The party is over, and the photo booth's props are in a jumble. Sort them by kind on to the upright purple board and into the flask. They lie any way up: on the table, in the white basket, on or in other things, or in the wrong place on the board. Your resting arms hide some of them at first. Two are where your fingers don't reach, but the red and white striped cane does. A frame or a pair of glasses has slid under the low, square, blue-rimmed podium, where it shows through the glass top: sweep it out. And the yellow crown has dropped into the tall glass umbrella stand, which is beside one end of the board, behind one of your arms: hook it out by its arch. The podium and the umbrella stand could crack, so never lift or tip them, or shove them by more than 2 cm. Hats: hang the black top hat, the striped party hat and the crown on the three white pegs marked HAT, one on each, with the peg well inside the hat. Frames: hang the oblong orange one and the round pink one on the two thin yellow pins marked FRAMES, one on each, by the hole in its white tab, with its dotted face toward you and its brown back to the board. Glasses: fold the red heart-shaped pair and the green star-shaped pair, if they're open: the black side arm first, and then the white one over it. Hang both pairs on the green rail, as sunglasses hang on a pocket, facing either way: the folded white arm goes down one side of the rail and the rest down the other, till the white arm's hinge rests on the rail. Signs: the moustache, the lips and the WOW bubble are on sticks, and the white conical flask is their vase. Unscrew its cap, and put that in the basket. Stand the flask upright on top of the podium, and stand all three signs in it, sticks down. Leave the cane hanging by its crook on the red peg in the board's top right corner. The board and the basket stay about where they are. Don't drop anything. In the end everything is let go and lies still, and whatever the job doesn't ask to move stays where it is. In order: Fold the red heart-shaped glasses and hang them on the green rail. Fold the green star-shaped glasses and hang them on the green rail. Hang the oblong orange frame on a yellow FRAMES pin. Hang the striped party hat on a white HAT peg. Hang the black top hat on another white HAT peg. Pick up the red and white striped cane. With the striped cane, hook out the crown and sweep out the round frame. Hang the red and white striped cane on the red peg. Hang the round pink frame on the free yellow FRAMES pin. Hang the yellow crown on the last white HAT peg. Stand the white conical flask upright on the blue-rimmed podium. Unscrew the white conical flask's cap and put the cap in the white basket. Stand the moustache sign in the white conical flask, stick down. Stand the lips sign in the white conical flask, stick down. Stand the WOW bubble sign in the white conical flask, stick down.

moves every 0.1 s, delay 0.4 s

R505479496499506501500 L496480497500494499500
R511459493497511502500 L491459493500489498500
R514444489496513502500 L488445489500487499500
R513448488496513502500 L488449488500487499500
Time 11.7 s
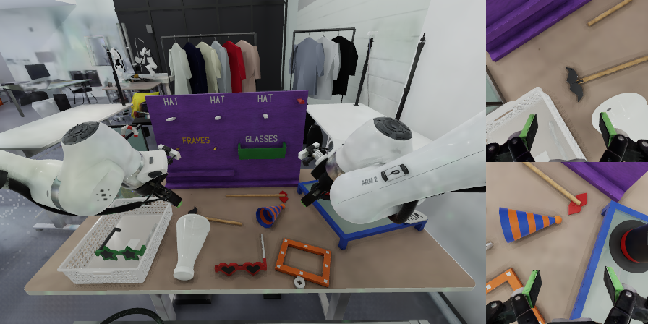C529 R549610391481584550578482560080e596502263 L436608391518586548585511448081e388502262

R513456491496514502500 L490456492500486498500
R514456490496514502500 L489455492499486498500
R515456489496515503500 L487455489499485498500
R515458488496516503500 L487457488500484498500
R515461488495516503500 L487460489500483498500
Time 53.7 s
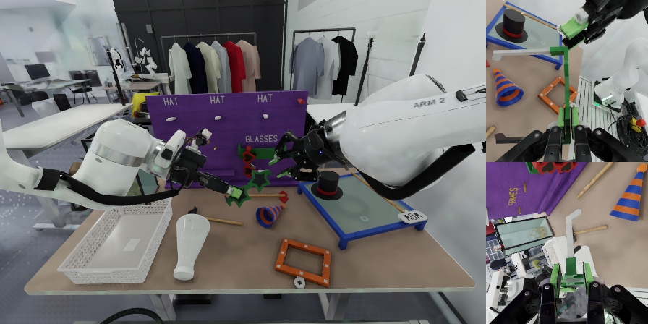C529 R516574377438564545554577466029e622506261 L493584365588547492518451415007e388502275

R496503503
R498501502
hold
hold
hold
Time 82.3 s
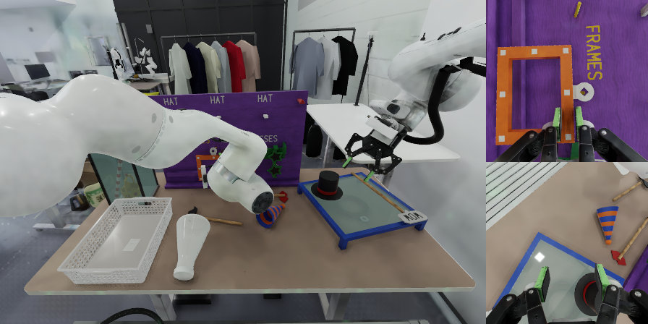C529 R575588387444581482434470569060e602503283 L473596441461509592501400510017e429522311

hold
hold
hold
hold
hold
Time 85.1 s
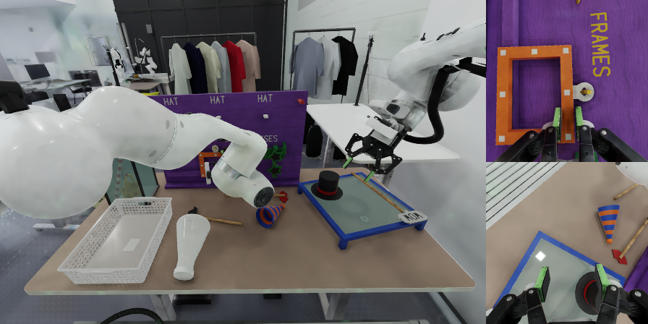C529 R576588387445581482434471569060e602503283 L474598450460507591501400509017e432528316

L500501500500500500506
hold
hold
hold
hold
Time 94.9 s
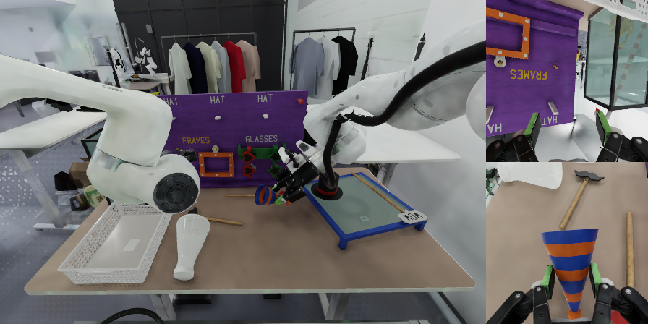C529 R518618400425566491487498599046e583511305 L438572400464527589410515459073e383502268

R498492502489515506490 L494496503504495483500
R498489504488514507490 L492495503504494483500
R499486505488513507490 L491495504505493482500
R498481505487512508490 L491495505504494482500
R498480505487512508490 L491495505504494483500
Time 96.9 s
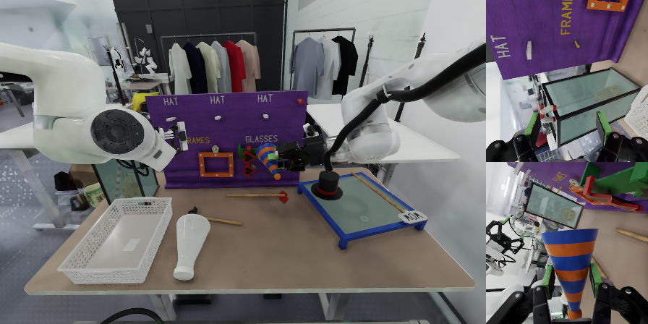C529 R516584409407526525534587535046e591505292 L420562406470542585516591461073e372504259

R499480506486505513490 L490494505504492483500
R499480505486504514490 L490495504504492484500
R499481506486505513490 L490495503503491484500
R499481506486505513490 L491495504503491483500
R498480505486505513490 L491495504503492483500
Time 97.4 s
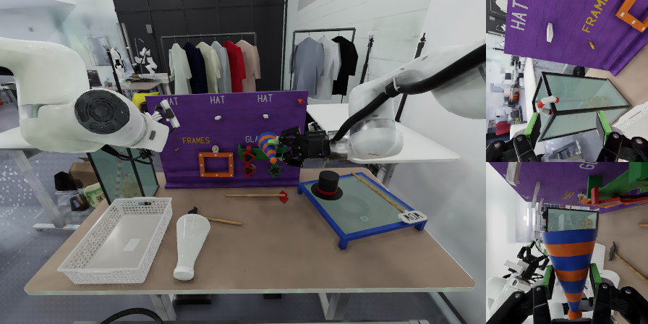C529 R515573411406514530517598507046e592504290 L415559408470546584549583472073e371505258

R498480505486505513490 L490495504503492484500
R498480506486505513490 L490494503503491484500
R498482505487505511490 L491495504503492485500
R499486505489504509490 L492496503503494488500
R499488503491503508490 L493498503502495490500
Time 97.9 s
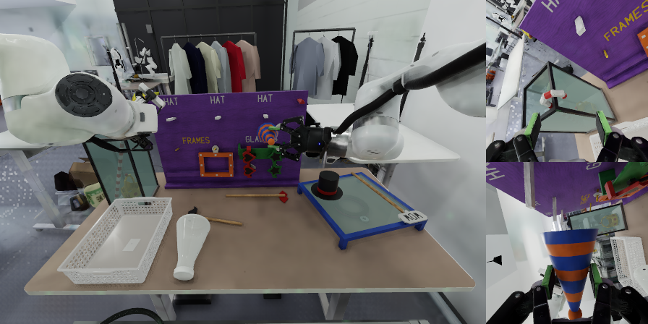C529 R515563414407500536493598480046e593504288 L410556410472550582575564487073e369506257

R500493503496502505490 L497499501501497494500
R500496502497502503490 L498499501501497496500
R499495502495502504490 L497498501502497495500
R499492502494503505490 L496497502501496494500
R499492503494503505490 L496498502501497494500
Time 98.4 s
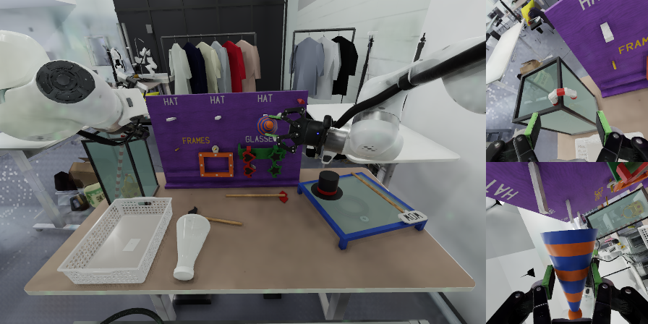C529 R514556415409493542476590464046e594503286 L407554411474552581588548498073e368506256

R499493503495502505490 L496498502501497494500
R499495502496502503490 L497499501501497495500
R500498502 L498499501
hold
hold
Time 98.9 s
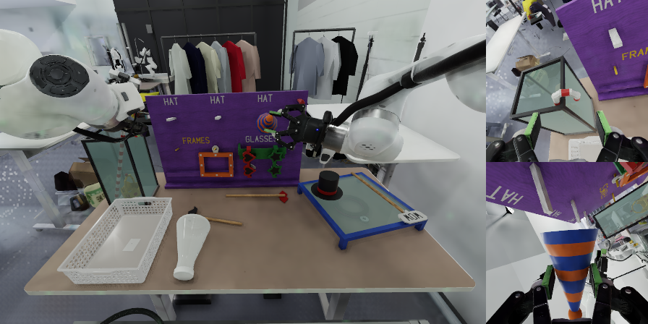C529 R514553416411490545468584457046e594503284 L405553411475553581592538504073e368506255

hold
hold
hold
hold
hold
hold
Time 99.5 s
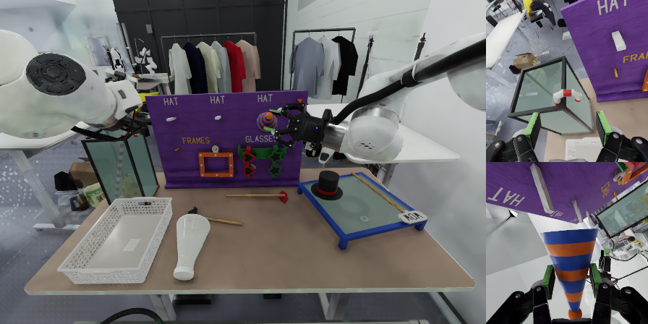C529 R514552416412490547467583456046e594503284 L405553411475553581593536505073e368506255

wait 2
R500502508500500501490
R500505515
R500507521
R500506522
R501504522
R501504521
R501503513
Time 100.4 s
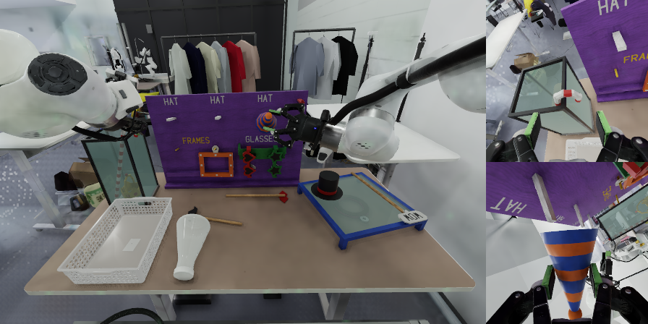C529 R514554422412490547466583456046e592504289 L405553412475553581593536505073e368506256

R501502511
R501502510
R501503512
R500502507
R500501505
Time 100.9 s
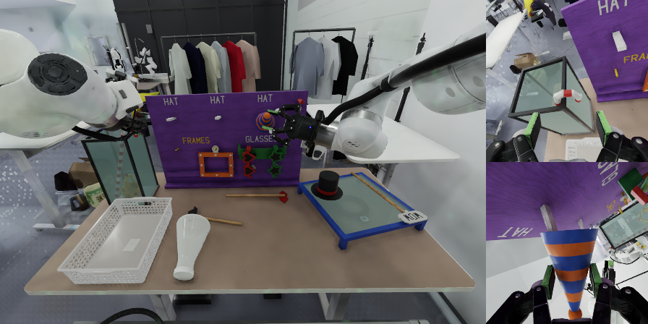C529 R514556431412489547466583456046e588507297 L405553412475553581593536505073e368506256

R501501505
R501503507
R501502504
R501502503
R501503504
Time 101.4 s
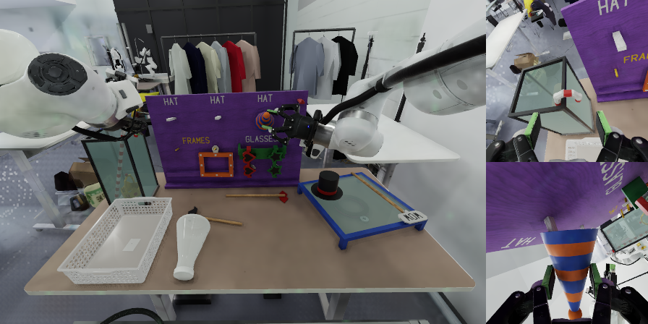C529 R514557435413489547466583456046e587508300 L405553412475553581593536505073e368506256

R500503504
R500501502
hold
hold
hold
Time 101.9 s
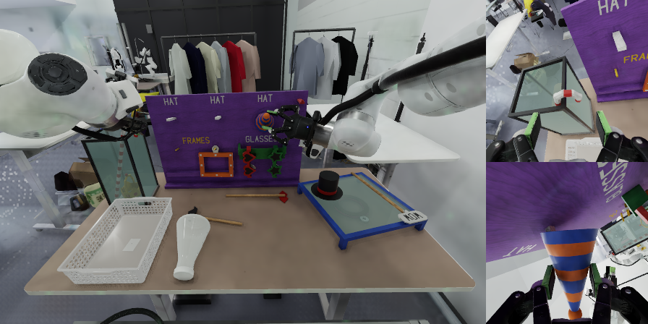C529 R514559437412489547466583456046e586509302 L405553412475553581593536505073e368506256

R501500500500500501529
R501500500500500501529
R501500500500500501529
R499500499500500500522
R498501499500500500514
R500501500500500500505
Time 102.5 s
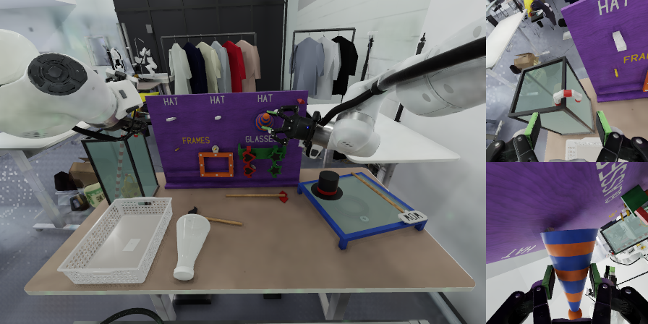C529 R514559438412489547466583456053e586510303 L405553412475553581593536505073e368506256

hold
hold
hold
hold
hold
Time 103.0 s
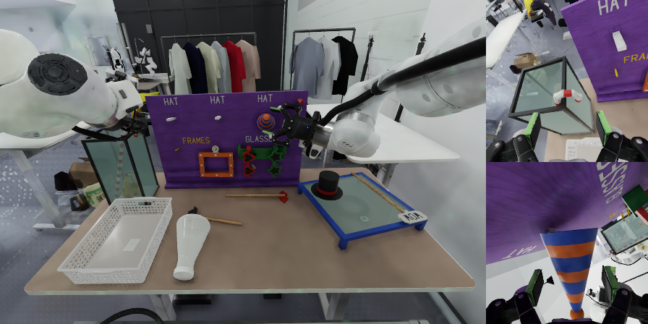C529 R514559438412489547465583456076e587509302 L405553412475553581593536505073e368506256

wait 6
R511501493
R523503486
R528498478
R524491475
R515489475497499497505
R514492476494499494505
R518505485490499489500
R521517493488499486500
R523525499487499485500
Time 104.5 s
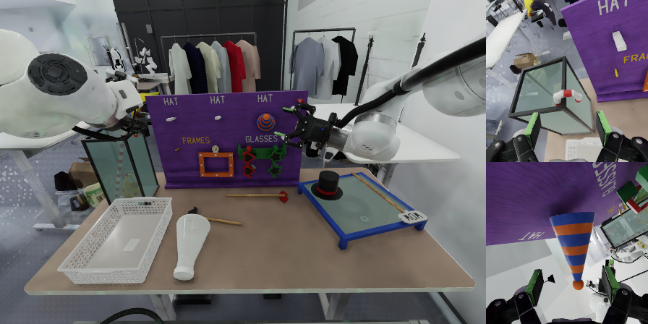C529 R525557428412489547466582455076e592506295 L405553412475553581593536505073e368506256

R522523499487499486500
R523521498486499485500
R524521498486499485500
R524521498486499485500
R523522498487499485500
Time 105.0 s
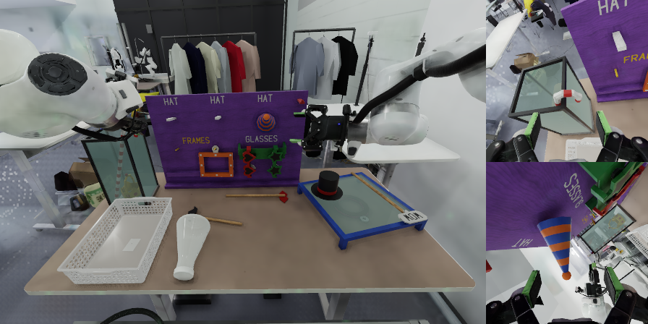C529 R536565425413519545485577438081e596504288 L405553412475553581593536505073e368506256

R524522499487498485500
R524521499486499485500
R524521499486499485500
R524520499487499485500
R524521499487499486500
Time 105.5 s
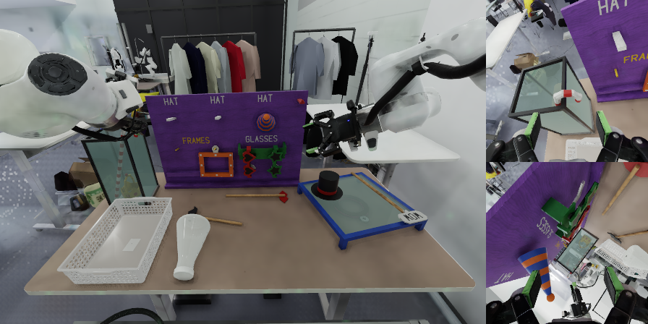C529 R548577423421551535505562421081e596504289 L405553412475553581593536505073e368506256

R525521499486499486500
R525520499486499485500
R524519500487499485500
R522518500488499486500
R519516500490499489500
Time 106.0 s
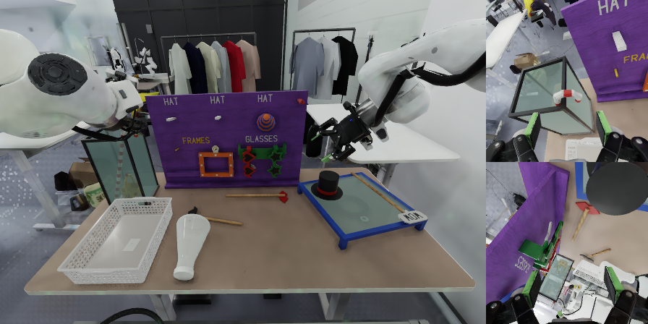C529 R560589422437576518519537409081e595506296 L405553412475553581593536505073e368506256

R516511501492500491500
R510505500496500495500
R508503500497500495500
R508504500496500495500
R509506501496500495500
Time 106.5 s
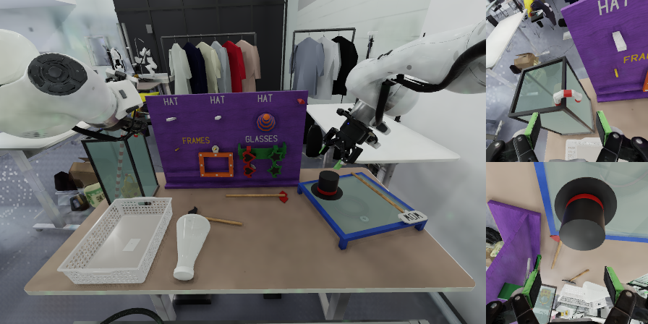C529 R570598421455589500527513405081e592510304 L405553412475553581593536505073e368506256

R507505502497500496500
R507504501497500496500
R507503500497500496500
R507504501497500496500
R506503501498500496500
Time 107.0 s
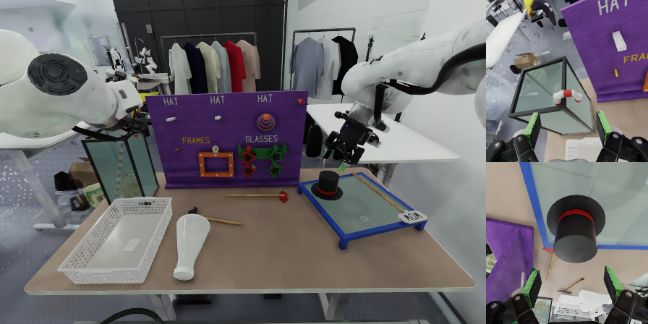C529 R574601421462592494528506404081e591512308 L405553412475553581593536505073e368506256

R503500502
R501498501
hold
R502499501
hold
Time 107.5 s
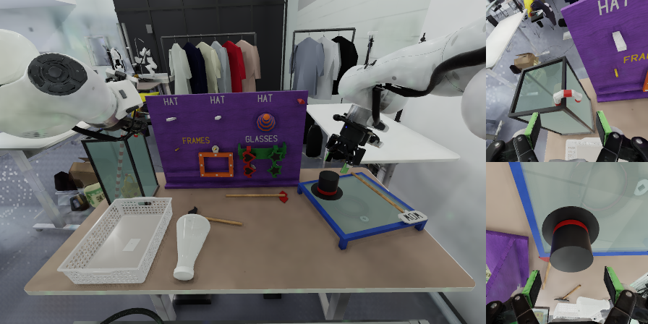C529 R576603421467594490528500404081e591513311 L405553412475553581593536505073e368506256

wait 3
R497513499
R495523498
R493528498
R495518500
R496511500
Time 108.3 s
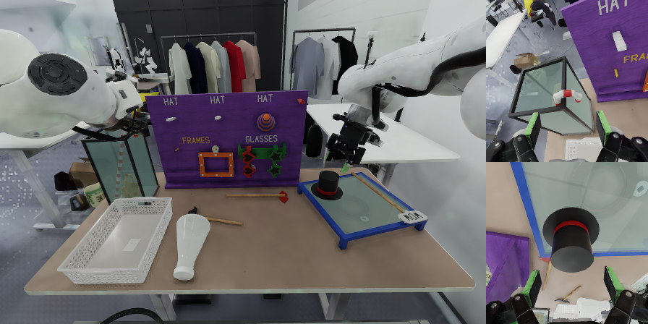C529 R576604421467594490528500404081e590513311 L405553412475553581593536505073e368506256

R497510500
R496512500
R497510501
R497508500
R498507500
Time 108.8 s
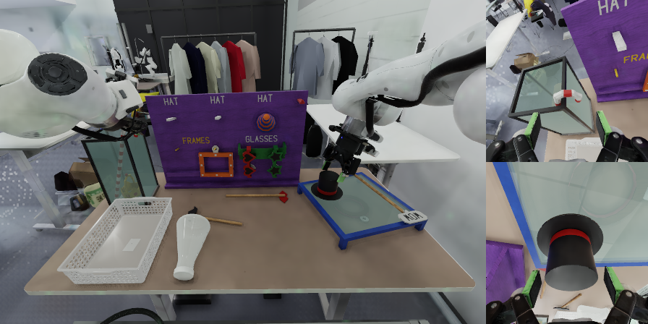C529 R574613420468594490528499404081e589514312 L405553412475553581593536505073e368506256

R497508500
R497508501
R498506501
R499502501
hold
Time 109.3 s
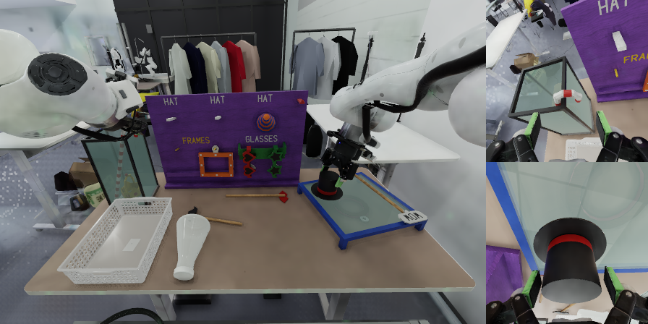C529 R573618419468594490528500404081e589515313 L405553412475553581593536505073e368506256

hold
hold
R500501500500500501460
R500501500500500501460
R500501500500500500460
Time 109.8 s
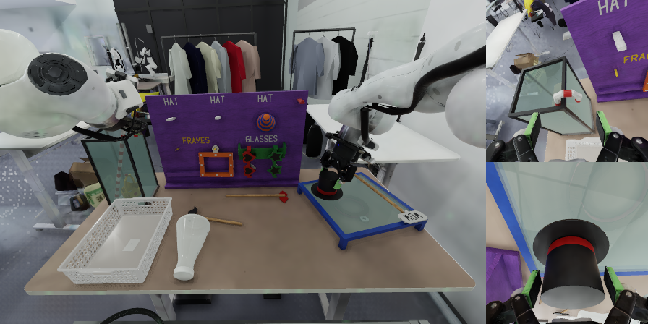C529 R573619420467594490528500404081e589515314 L405553412475553581593536505073e368506256

R500500500500500500460
R500500500500500500460
R500500500500500500460
hold
hold
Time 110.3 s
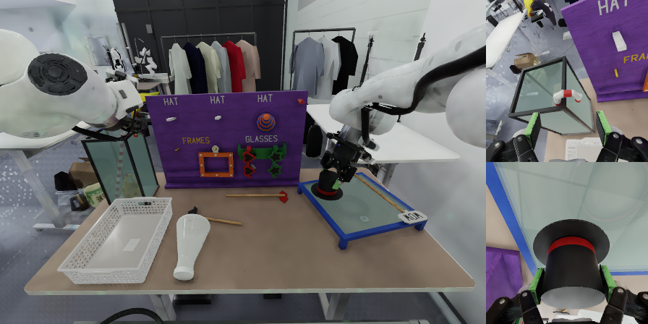C529 R573619420467594490528500404070e589515313 L405553412475553581593536505073e368506256

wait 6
R500485500
R500470500
R500473499
R501475498
R501476499
R500477500
R496475495501499499490
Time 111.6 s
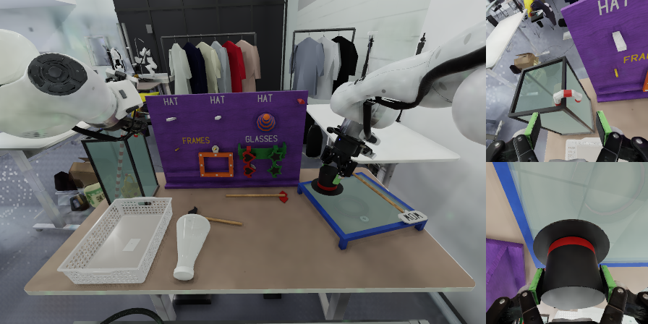C529 R572610420466594491528501404070e589514311 L405553412475553581593536505073e368506256

R492478492503499498490
R481475486507498497490
R475479480509497497490
R474490479509496496490
R475491481509497496490
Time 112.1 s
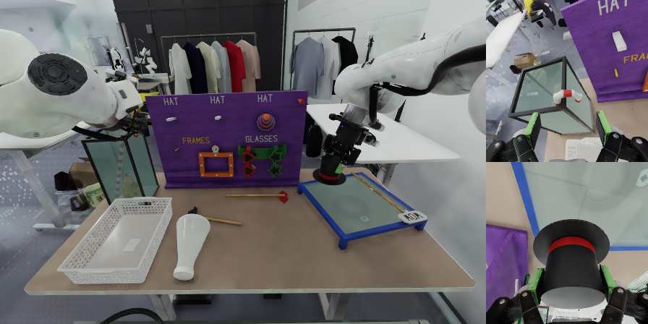C529 R571599419468594492529502404070e591511306 L405553412475553581593536505073e368506256

R476488481509497496490
R475488479510496497490
R484494487506498498490
R484494488506499498490
R480491488508497496490
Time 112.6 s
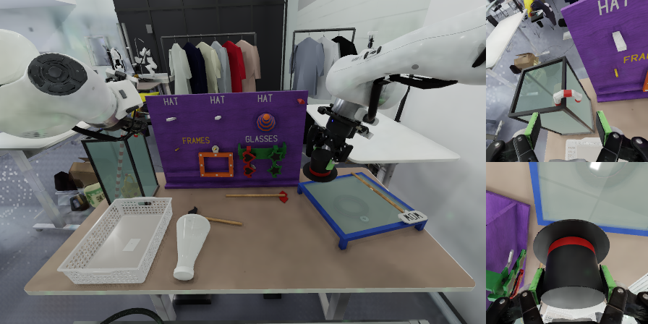C529 R557591410473596506536516408070e593505290 L405553412475553581593536505073e368506256

R470486481511496496490
R471487482511496496490
R474489489511496496490
R473490491510497496490
R471488492511497496490
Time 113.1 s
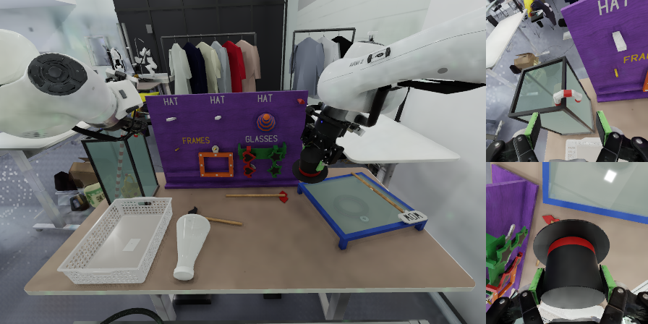C529 R544585402478596519543527414070e596502278 L405553412475553581593536505073e368506256

R472487495512496496490
R473489497510496496490
R472490499510497496490
R472488503511497496490
R471489503511497496490
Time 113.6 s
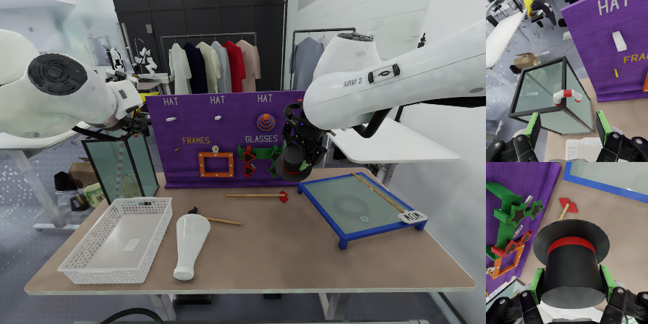C529 R530579397482591537552541425070e597502270 L405553412475553581593536505073e368506256

R472489505511496496490
R471487509512496496490
R472489508511497496490
R473491512510497496490
R473489516511496496490 L500500500500500501500
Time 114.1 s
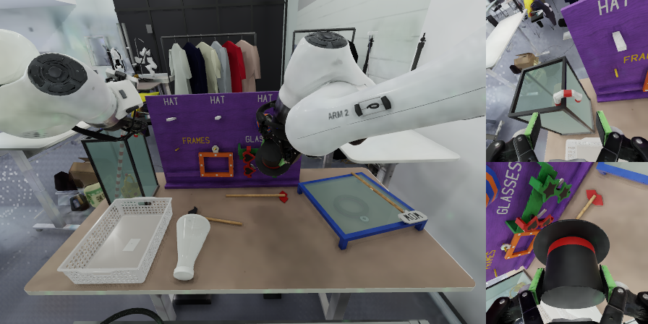C529 R514573397484583553561550439070e594502270 L405553412475553581593536505073e368506256

R473489517511497496490
R474491518510497496490
R474490521510497496490
R473489524511497497490
R472490524511497497490
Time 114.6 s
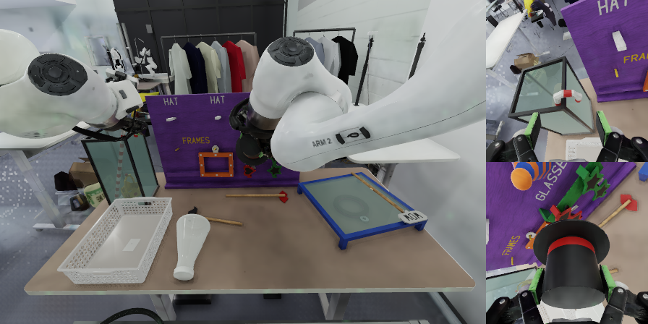C529 R499568403485573567569556454070e588502276 L405553412475553581593537505073e368506256

R473490523511496497490
R476490523510497497490
R485493516507499498490
R487495513505499498490
R488494510505499498490
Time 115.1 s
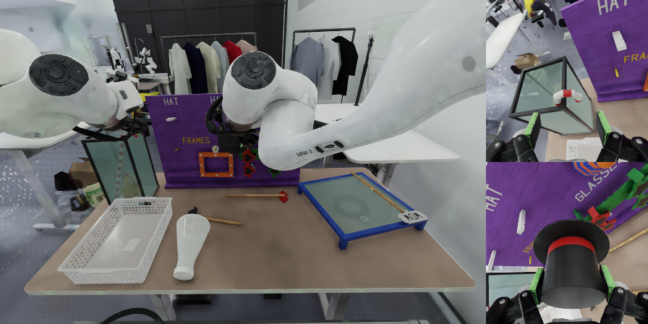C529 R484563413484560578575559471070e582505286 L405553412474553581593537505073e369506256

R487494512505499498490
R490496511504499498490
R493496508504499499490
R495497507503500499490
R495498506502500499490
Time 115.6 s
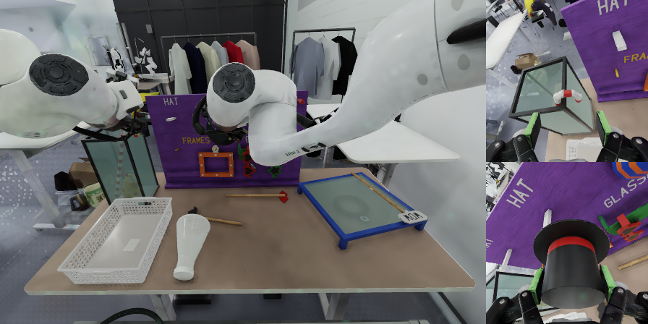C529 R476560419483552584578559480070e578508294 L405553412474553581593537505073e369506256

R495496506502500499490
R495496506503500499490
R496497506503500499490
R498499505
R500499503
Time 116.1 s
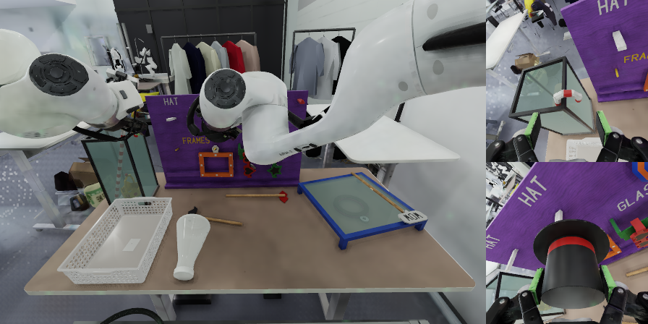C529 R473559422482549586580558484070e575509297 L405553412474553581593537505073e369506256

R501499501
hold
R501498501
R501498501
hold
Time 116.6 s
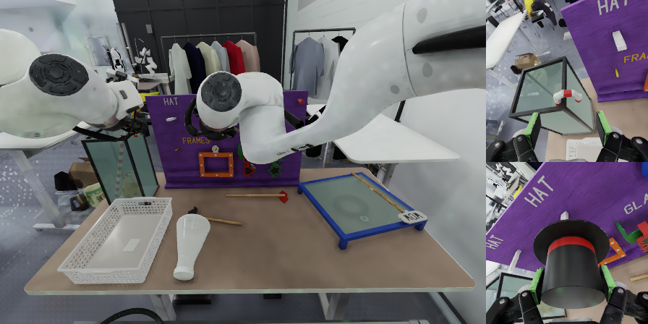C529 R471558424482547587580558486070e574510299 L405553412474553581593537505073e369506256

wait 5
R501503508
R501506516501499499490
R500507524
R499507525
R499505525
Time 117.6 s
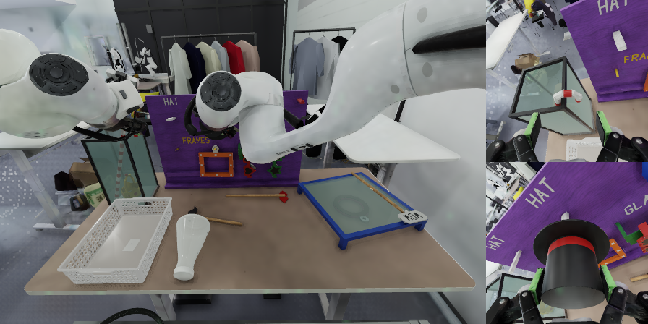C529 R472558424482546587580558485070e574511300 L405553412474553581593537505073e369506256

R499505522
R499504515
R499502512
R499502510
R499503512
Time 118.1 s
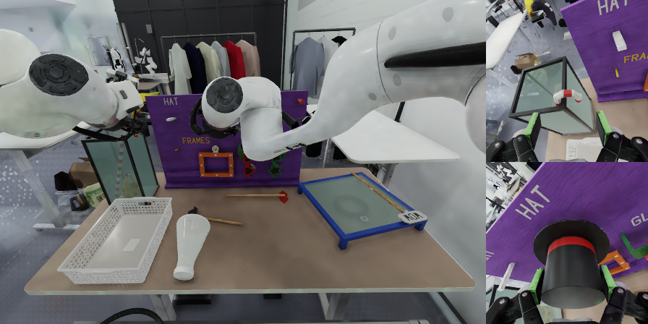C529 R472562436482546587581557486070e572515306 L405553412474553581593537505073e369506256

R500503508
R500502506
R500502505
R499503507
R499502505
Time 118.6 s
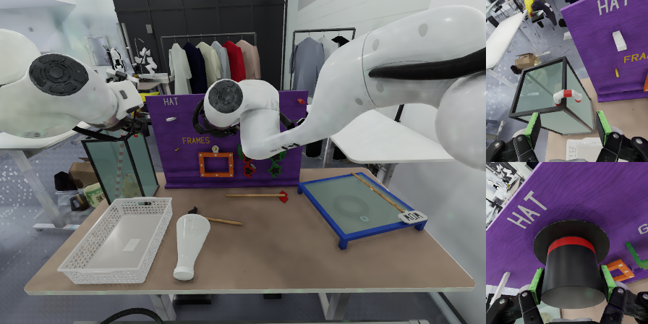C529 R472563442482545587581557487070e570518311 L405553412474553581593537505073e369506256

R499504503
R499506502
R499506502
R500503501
R500503500
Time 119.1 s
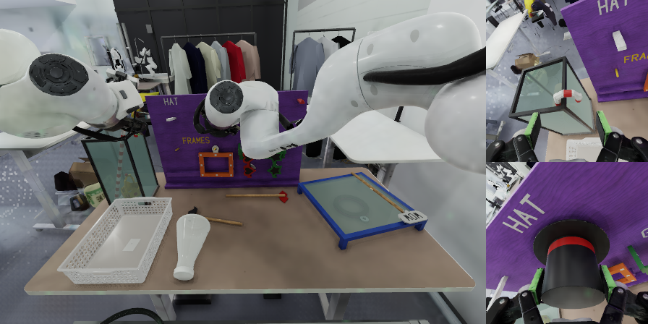C529 R472564443482546587581557487070e570519312 L405553412474553581593537505073e369506256

R500503500
R500503500
R500503500499500500514
R500503500499500500511
R500503500499500500511
R500500500500500499506
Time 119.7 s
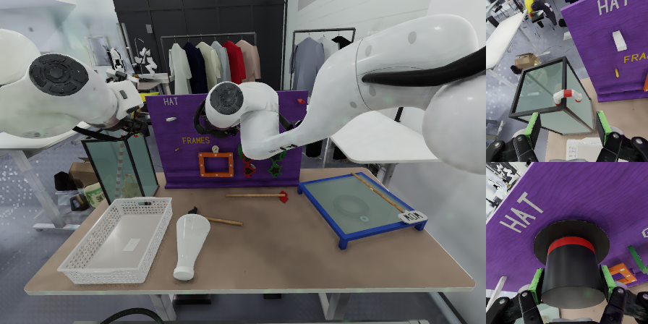C529 R472565444482545587581557487070e569519313 L405553412474553581593537505073e369506256

R500496500
hold
hold
hold
hold
